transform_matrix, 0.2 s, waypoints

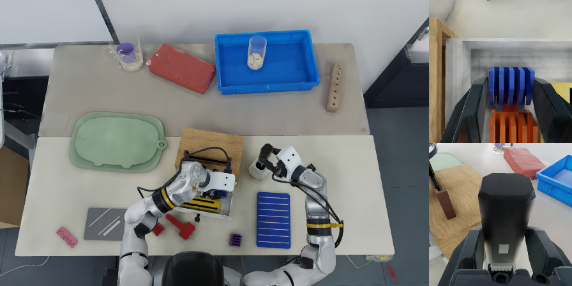R 372 -185 157, 61 70 -36, 75 -66 0, 34. L 281 -58 75, -9 -51 -86, -99 16 0, 36. Camera 56 -44 1085, 35 1 -94, 1 -100 -1
right matrix: 0.240 0.752 0.614 0.372 0.270 -0.660 0.701 -0.185 0.932 -0.003 -0.362 0.157; gripper: 0.034
left matrix: -0.137 -0.987 -0.086 0.281 -0.847 0.162 -0.506 -0.058 0.513 0.003 -0.858 0.075; gripper: 0.036

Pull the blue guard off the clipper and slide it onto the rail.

right matrix: 0.240 0.752 0.613 0.372 0.270 -0.659 0.702 -0.185 0.932 -0.003 -0.361 0.157; gripper: 0.000
left matrix: -0.137 -0.987 -0.086 0.283 -0.845 0.162 -0.510 -0.052 0.517 0.003 -0.856 0.075; gripper: 0.000
